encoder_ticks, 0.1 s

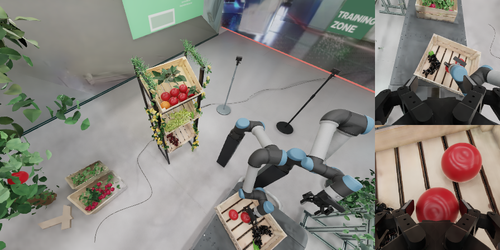R joints -143 -21 81 -163 -111 67, 568 238 67, 39 -15 -91, -51 -85 -8, 85. L joints -169 -113 136 -147 -102 3, 390 407 541, 56 -11 -82, 3 -99 15, 85. Camera 988 -97 1559, -45 -41 -79, -67 74 0
422,1807,2964,192,789,2806,85,123,768,3597,378,888,2077,85

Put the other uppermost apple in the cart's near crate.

431,1766,2992,207,787,2815,85,123,768,3597,378,888,2077,85
